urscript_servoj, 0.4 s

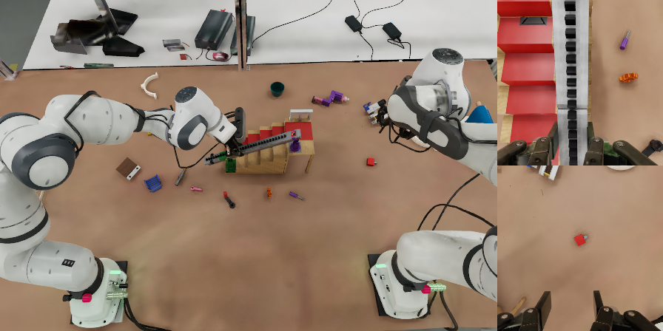R joints -3 -25 7 -144 4 119 40, 404 -484 286, 0 0 -100, -61 -79 0, 51. L joints -11 26 -38 -119 -7 154 55, 430 18 153, -4 -42 -91, -100 3 3, 33. Camera -157 -10 1206, 44 0 -90, -2 -100 -1
servoj([-0.0506, -0.4295, 0.1278, -2.5121, 0.0774, 2.0781, 0.6966]) # right
rq_move(106) # right
servoj([-0.1837, 0.4534, -0.6631, -2.0734, -0.1275, 2.6863, 0.9653]) # left
rq_move(159) # left

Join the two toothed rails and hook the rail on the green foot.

rq_move(107) # right
servoj([-0.2034, 0.4679, -0.6469, -2.0647, -0.1279, 2.7043, 0.9662]) # left
rq_move(254) # left
